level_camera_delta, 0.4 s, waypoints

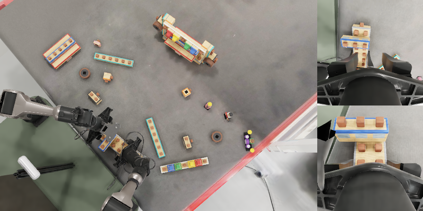R -170 1471 13, -51 75 41, 62 0 79, 63. L -223 1339 93, 20 97 -10, 52 -2 85, 55. Camera 1498, 0 99 14, 100 0 0

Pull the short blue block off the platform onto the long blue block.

R499501498499499500487 L500542467502512506501
